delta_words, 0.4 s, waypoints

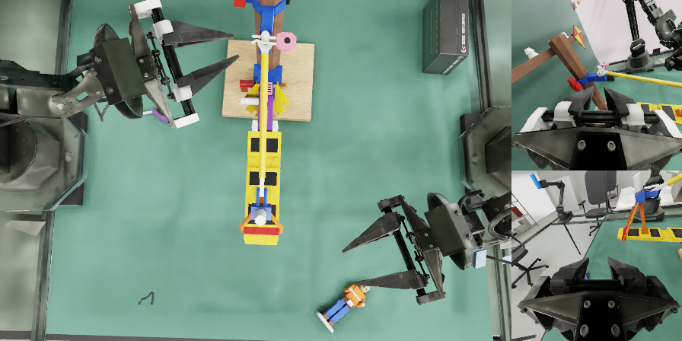R 132 632 -34, -90 29 -32, -28 18 94, 44. L -52 488 243, 93 12 35, 28 39 -88, 21. Camera 795, -3 98 17, 100 3 0

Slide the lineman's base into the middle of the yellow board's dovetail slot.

R right 18 down 88 near 53 tipaway 16 ccw 19 tipright 14 open 1 L tipaway 0 open 1
